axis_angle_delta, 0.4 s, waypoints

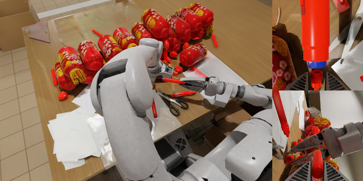R 345 -188 116, 77 64 -5, 8 -2 100, 20. L 475 -108 27, 17 -24 -96, -63 72 -29, 28. Camera 55 287 749, 48 -33 -81, -56 -83 0

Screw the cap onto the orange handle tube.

right position: 0.0 0.0 0.0; rotation: 0.77 -0.63 -0.13 0.1; gripper: 0.0
left position: 0.4 -0.1 -0.6; rotation: 0.08 -0.56 0.83 0.5; gripper: 3.0
